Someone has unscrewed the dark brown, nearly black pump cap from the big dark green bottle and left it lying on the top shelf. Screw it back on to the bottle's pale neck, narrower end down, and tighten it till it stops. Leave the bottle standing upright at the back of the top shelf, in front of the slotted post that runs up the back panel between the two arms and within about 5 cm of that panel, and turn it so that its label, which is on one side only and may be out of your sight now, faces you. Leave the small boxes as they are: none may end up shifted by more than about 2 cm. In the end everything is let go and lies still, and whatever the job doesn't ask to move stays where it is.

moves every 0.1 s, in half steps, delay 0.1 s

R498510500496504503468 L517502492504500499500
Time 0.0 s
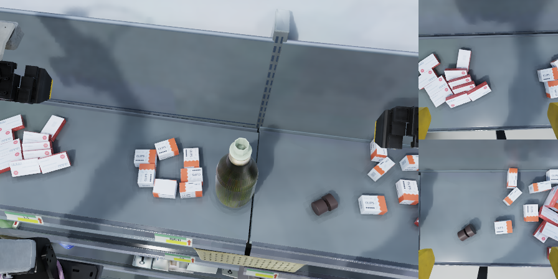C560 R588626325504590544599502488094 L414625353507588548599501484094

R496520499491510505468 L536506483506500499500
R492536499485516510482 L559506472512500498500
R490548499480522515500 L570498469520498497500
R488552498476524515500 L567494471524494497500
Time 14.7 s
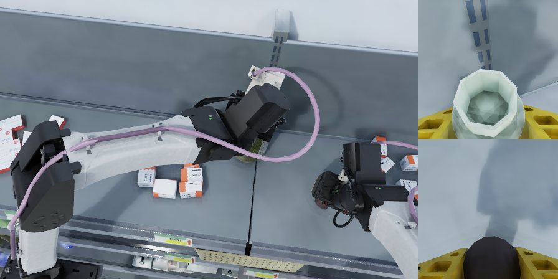C560 R570686325503588548592516465036 L530649362540550577587506451040

R511458555556478468490 L553422491515568474490
R512454557558478468490 L553422487514568472490
R512450557558478468490 L550424483516568472490
R509448555561478470490 L550424479517570474490
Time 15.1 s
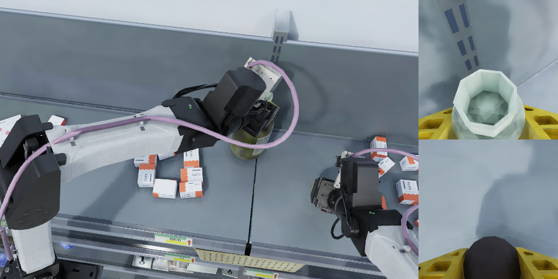C560 R571688327506577563597510479036 L531649363558551563572505430040

R509450555557480472490 L549426475515572474490
R507454552555482475490 L549428471515574474490
R508468547546488480490 L548430467513574474490
R507482541538492485490 L550434463513576476490
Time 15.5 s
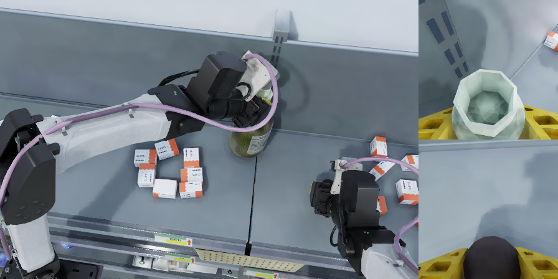C560 R571688330505565576599503490036 L531649363573552545551504414040

R507490537529496490490 L548440463511574478490
R508500529523498493490 L548448465509572479490
R509504519515500494490 L544460470506560481490
R507508509509500495490 L542468468504548481490
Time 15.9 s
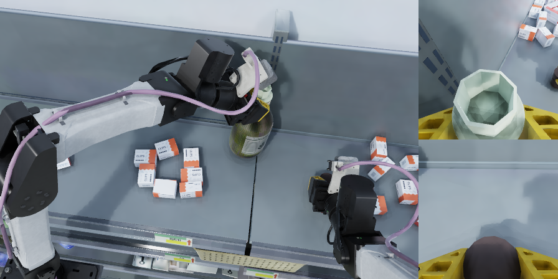C560 R570688335505555583600502493036 L531649362582552525528503404040

R506512501 L538474471502538484490
R508512497 L539474473500530484490
R508512497 L537480475498524486490
R507514495 L535486477496520486490
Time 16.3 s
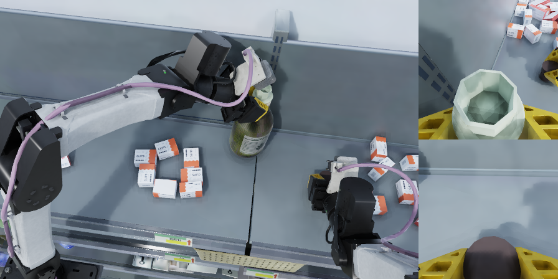C560 R570688336505552585600501493036 L531649361583552520520504402040

R507516493 L533492477494518489490
R507518493 L531498478493518491490
R507518491494502497490 L531502478493518491490
R507518491494502497490 L531500478493516491490
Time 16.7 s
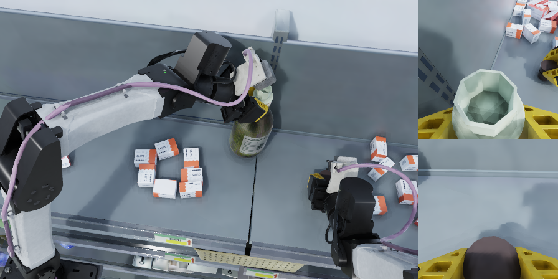C560 R570688336505552585600501493036 L532649361583552519520504402040

R507518491494502497490 L531500478493516491490
R509520491492502497490 L531500478493516491490
R509518491492502497490 L531502478493516491490
R509518491494502497490 L531500478493516491490
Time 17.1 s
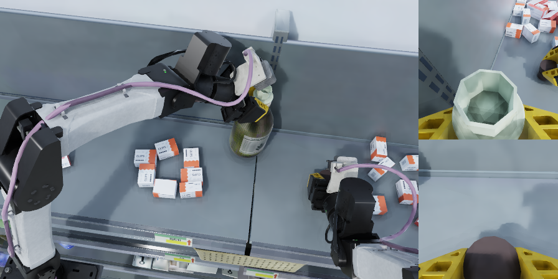C560 R570688336505551586600501493036 L532649361583552519520504402040

R507520491492502497490 L531502478493516491490
R507520491492502497490 L531500478493516491490
R509518491492502497490 L531502478493516491490
R509518491492502497490 L531500478493516491490
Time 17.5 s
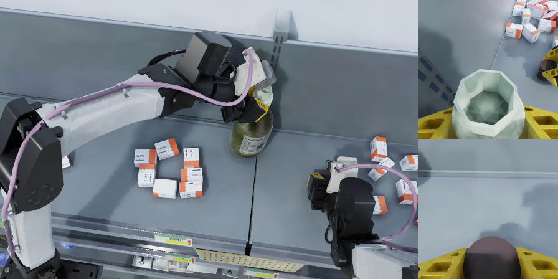C560 R570688337505551586600501493036 L532649361583552519520504402040

R509520489492502497490 L531500478493516491490
R507520489492502497490 L531500478493516491490
R507520489492502497490 L531500478493516491490
R507520489492502497490 L531500478493516491490
R509522489490502497490 L529500478493516491490
R509522489490502497490 L525500478493514491490
R509522489490502497490 L521502477493512491490
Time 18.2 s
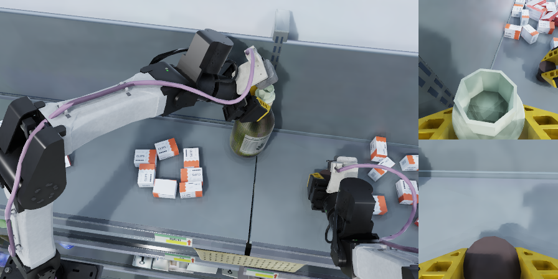C560 R570688337505551586600501493036 L533649361584552517518503402040

R507522489490502497490 L519502477495512493490
R507524489490502497490 L519502477495512493490
R509522489490502497490 L519502477495512493490
R509522489490502497490 L517502478495512493490
R509520489492502497490 L517502478493510493490
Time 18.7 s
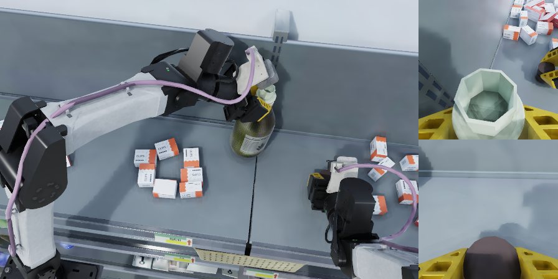C560 R570688337505551586600501493036 L533649361584551516517503402040

R507522489490502497490 L514502480495508495490
R509524489490502497490 L512502482495506495490
R507522489490502497490 L512502482496506497490
R507522489490502497490 L512502482496506497490
R503512494496502499490 L499502490497502496490
R502506498500500500490 L486500498500500498490
R502506498 L477502497498500498490
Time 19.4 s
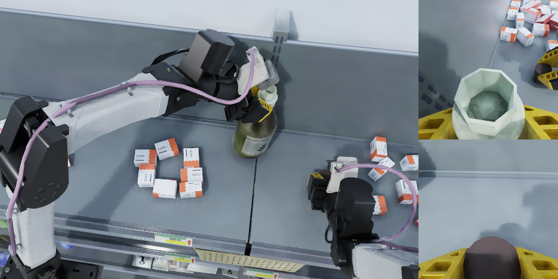C560 R570688337505551586600501493036 L534649360585550515516502401040

R502506498 L467504496497498496490
R504506497 L463504495
R504506497 L461504495496496499490
R504506497 L469504494
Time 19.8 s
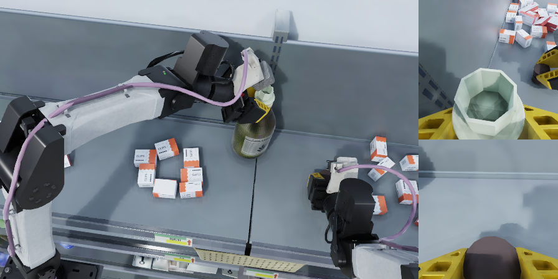C560 R570688337505550586600501493036 L532649360587547514515502401040

R504506497 L473502492494496503490
R504506497498502498533 L475502493495496505529
R503506496498502498533 L475504493495496505529
R504506497498502498529 L477502493495496505526
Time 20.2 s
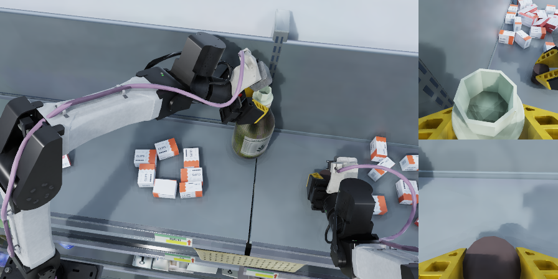C560 R570690336505553585600501493067 L532649359587547512514501401067

R503492504 L477498497498494502500
R503482510508502499500 L478492501500494502500
R504478512510502499500 L480492503502494502500
R504478514510502501500 L480486505502494500500
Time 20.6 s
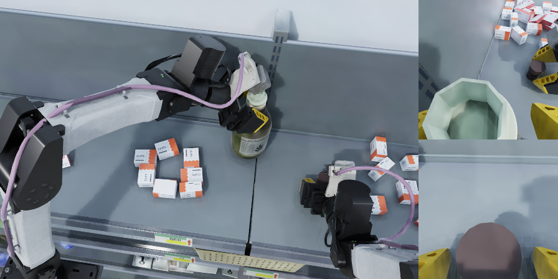C560 R570692334505556583600501494067 L531651358587548511513499401067

R504476514506500499500 L480486505506490497500
R504476514500500500500 L480486503507486493500
R504474516488500500500 L478484503514478484500
R505468522478500501500 L477480507517470476500
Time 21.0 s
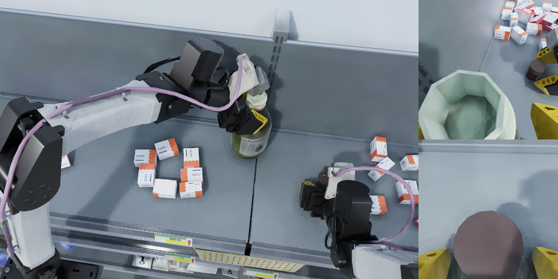C560 R570693333504561579600501494067 L530652358588546513515499401067

R505472520468500500500 L479478507520464471514
R505486507460500501500 L485476506520460467514
R507498495452500500500 L487470510523458463516
R509506491448500501500 L484464514523456461509
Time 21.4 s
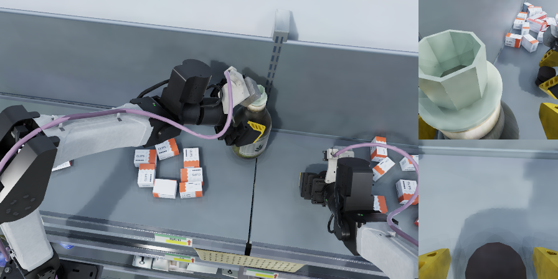C560 R569690336503574567600501495067 L529654357590534528529504404085

R509506491448498501500 L482460515525456458509
R509502491450498501500 L480456515525456456500
R507498489450498501500 L478454517525454456500
R507496491452496500500 L476454519526454454500
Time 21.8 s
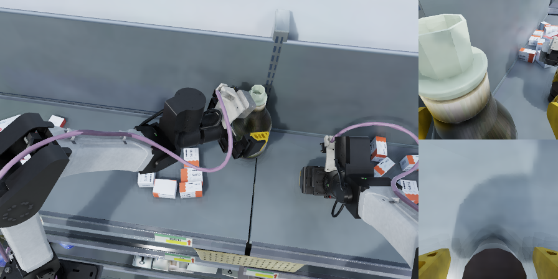C560 R569692335501590544600501495067 L529654355588517544543507410093

R507494491452496500500 L475462522524452454500
R509494489452496500500 L469472522525452456500
R509494489450496501500 L464474521523452457500
R509494489450496501500 L460472519522452455500
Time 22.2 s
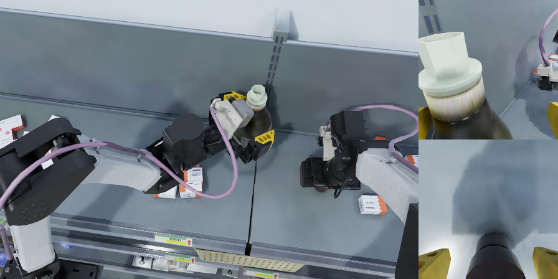C560 R569692335500598519600501497067 L530652355582497557557507418093

R509494489458498500500 L458472518519456461500
R508492485466498500500 L458472516516460466500
R508490485478498501500 L458472516511468474500
R507488493488498500500 L460476517508476483500
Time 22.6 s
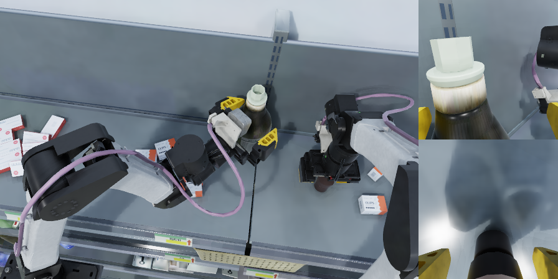C560 R569692334499600500600501497067 L529650355573481566567503426093

R508490499 L464484519505480489500
R509490507 L470492516503484496500
R510490511 L472498516502484498500
R508490513 L474502516500486500500
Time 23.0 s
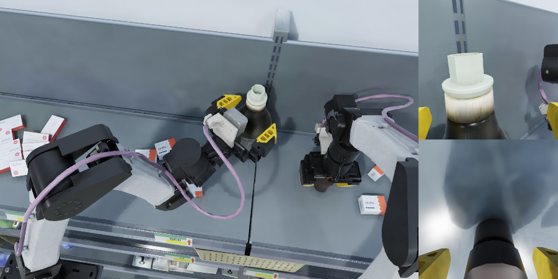C560 R569692332499600496600501497067 L528648355570477567570502428093

R508490515 L474502516500486500500
R508490515 L474502516500486500500
R508490515 L474502516500486500500
R508490517 L474502516500486500500
R508490517 L474502516500486500500
R508490517 L479502511500488500500
R508492517 L485500506500492498500
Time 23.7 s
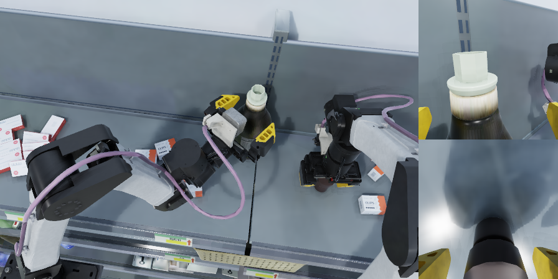C560 R569692332499600496600501497067 L526649356568478570572502431093

R508492515 L491496505
R508492513 L492496503
R508494511 L494498503
R508494511 L494498501
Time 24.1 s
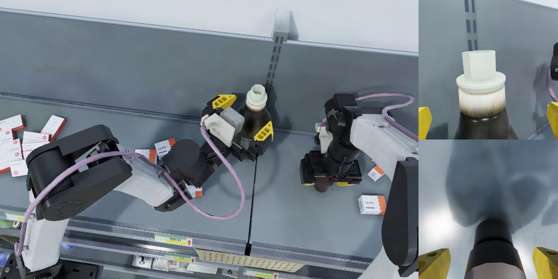C560 R569692332499600496600501498067 L526648357567477571573502432093

R508494511 L496500501
R508494511 L496500501
R508494511 L496498501
R507496509 L496498501
R505498505 L496498501
L496498501
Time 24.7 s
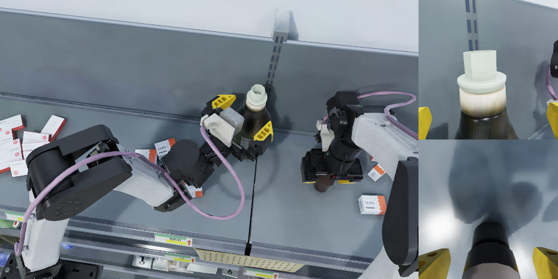C560 R570691333499600498600501498067 L525648357566477571573502432093

L496500501
hold
L498496502
L498496502
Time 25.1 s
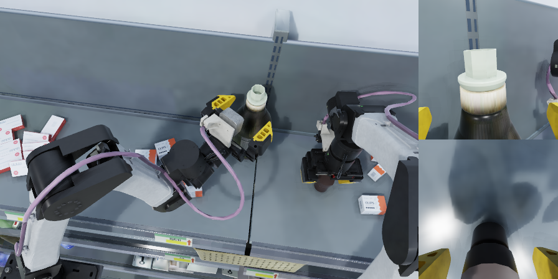C560 R570691333499600498600501498068 L525649357566477571573502432093

R500502498 L503494510
R497502496 L508490515
R497504492 L516482530
R497506490 L526474543
R497506490 L528478543
R496506488 L529494535
R497504490 L525514521495504509500
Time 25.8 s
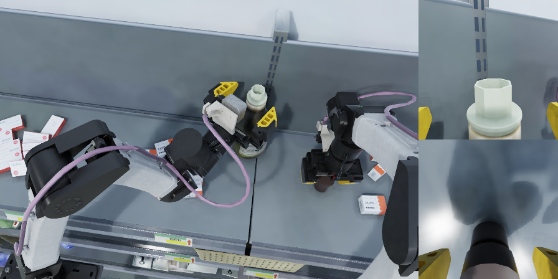C560 R570691333499600497600501498067 L527642362564473572575501434093

R497504490 L520522514495504509500
R497502490 L515520508495504507500
R497502490 L513514508497504504500
R497504490500500500460 L513512508497504504460
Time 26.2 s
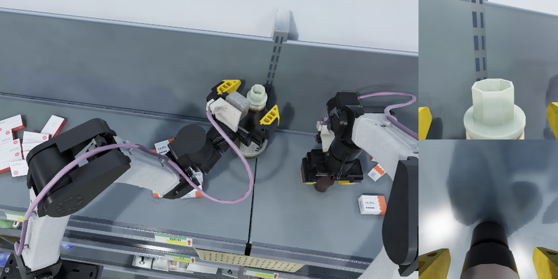C560 R570691333499600497600501498068 L528643363565475572575501433093

R497504490500500500460 L513510508499504504460
R497504490500500500460 L511510509499502504460
R497502490500500500464 L511508509498502502460
R497502490500500500465 L509508509496502503460
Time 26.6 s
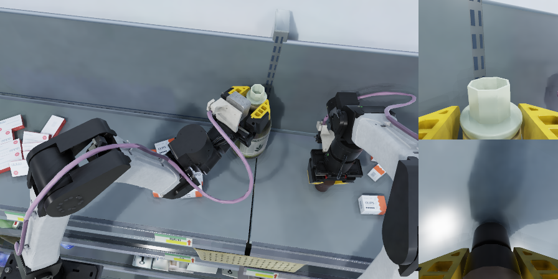C560 R570692333499600497600501498035 L529644363566475571574502432042

R497500492502500500465 L507508509496500503460
R499500494 L508508511496500503460
R499500492 L508508511496500503460
R499482492 L509508507498502502490
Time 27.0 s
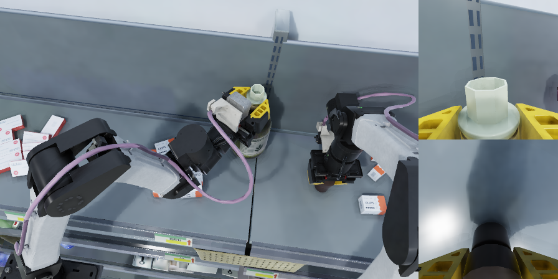C560 R570692333499600497600501498035 L529644363566475571574502432041

R497466492 L513508504501504504490
R497436494 L516506498505508505490
R498408498504496499490 L521506489507512507490
R498416500506496499490 L519506489507510507490
R499426492506486497490 L526504480513516508490
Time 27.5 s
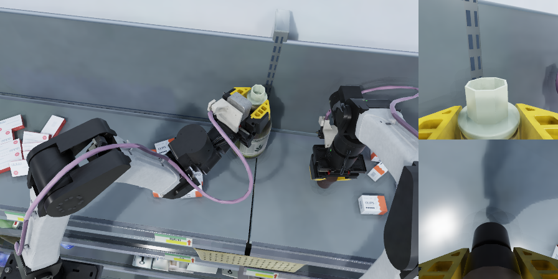C560 R570683335499600500600501499035 L529644362567475570573503431041

R498440482501476496490 L531504472518520512490
R498442482503462494490 L537506461522526515490
R498440488509452491490 L538506455526528517490
R497440490513446490490 L540508450527530519490
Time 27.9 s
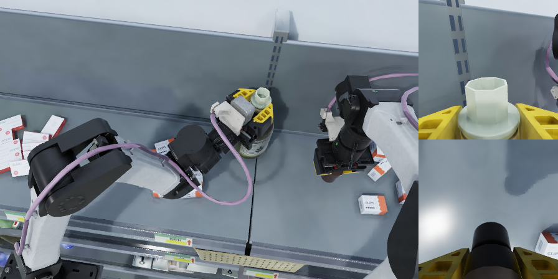C560 R570676333500600501599500512035 L532643359573473563567510426041

R499442490515444490490 L540512448529530518490
R499442492515444490490 L536514449529528520490
R501444494515442488490 L536516449527528521490
R499444494515442488490 L532518453525524519490
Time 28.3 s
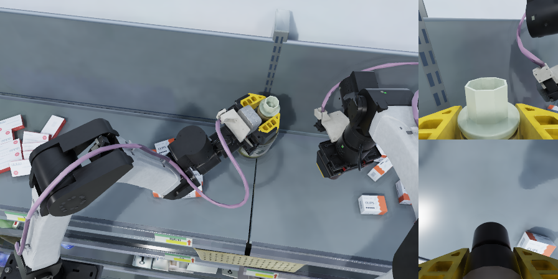C560 R570669332502600507593495537035 L536643353582472550556523421041

R497444496515442488490 L529520458523522519490
R496444497515442488490 L524520465518518516490
R496444497515442490490 L521520473514514514490
R492444497515442490490 L516518482510510511490
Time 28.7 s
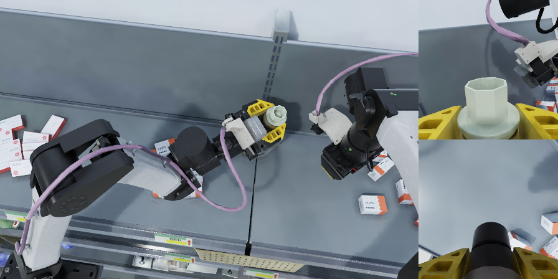C560 R570663331504599513580489560035 L538644348587473541549532419041

R486444498515442490490 L512518486505506509490
R482444500517440490490 L511518490503504508490
R480444501517440490490 L509516493503504508490
R480444501515442490490 L509516495503504506490
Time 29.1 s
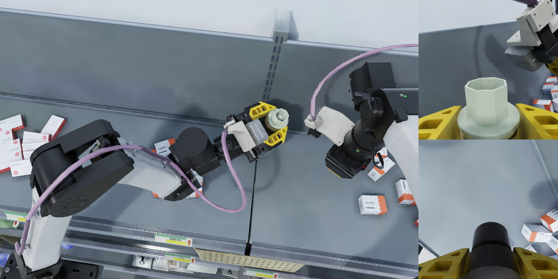C560 R569656331504598520560481578035 L539644347588473540547534419041

R480444501515442492490 L507516495503504506490
R474444501515442492490 L507516495501504506490
R470446500515442492490 L507516495501504506490
R466444500515440494490 L507516495501504506490
